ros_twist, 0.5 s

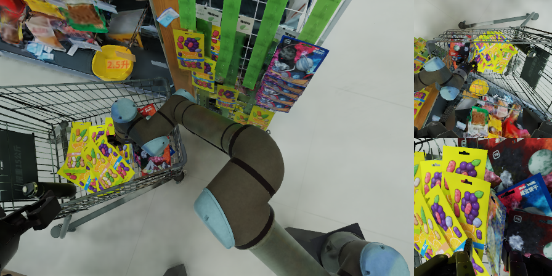R 594 273 597, -5 23 -97, -18 -96 -22, 40. L 371 362 1172, 49 -2 -87, 0 100 -2, 88. Camera 253 59 1717, 24 -8 -97, -31 -95 0

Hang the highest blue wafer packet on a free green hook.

right_twist: {linear: {x: 0.001, y: 0.005, z: -0.001}, angular: {x: -0.01, y: 0.00, z: -0.01}}
right_gripper: {position: 0.039}
left_twist: {linear: {x: 0.000, y: 0.000, z: 0.000}, angular: {x: 0.00, y: 0.00, z: 0.00}}
left_gripper: {position: 0.088}
